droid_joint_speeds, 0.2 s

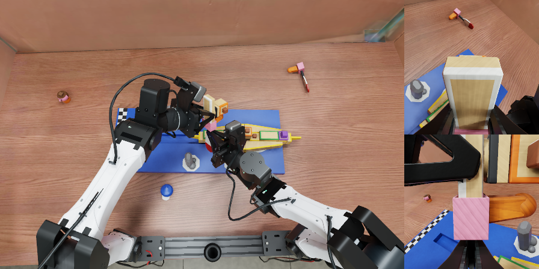R joints 41 78 23 45 6 19, 306 -2 198, 80 57 -17, 51 -81 -29, 8. L joints -20 85 66 -22 37 -1, 340 8 256, 35 -78 -51, -71 -58 40, 31. Camera 32 32 909, 36 -1 -93, -4 -100 0

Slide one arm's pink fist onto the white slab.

[0.01, 0.01, -0.02, 0.04, 0.03, -0.02, 1.00, 0.01, 0.01, 0.00, 0.00, 0.01, 0.01, 0.82]
